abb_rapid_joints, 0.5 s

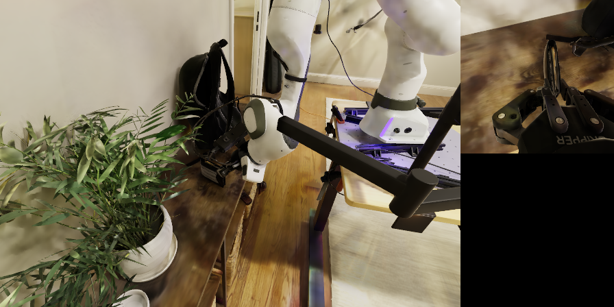R joints 20 48 13 -115 -112 136 -27, 536 248 83, 64 -25 -73, -37 -93 0, 22. Camera 340 848 656, 20 -76 -62, -97 -26 0
MoveAbsJ [20.0,48.2,12.9,-115.1,-111.9,136.4,-26.9], vmax, fine, tool0;
g_MoveTo 22.2;

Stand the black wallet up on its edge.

MoveAbsJ [19.4,42.9,13.3,-120.2,-110.4,137.2,-29.1], vmax, fine, tool0;
g_MoveTo 0.0;
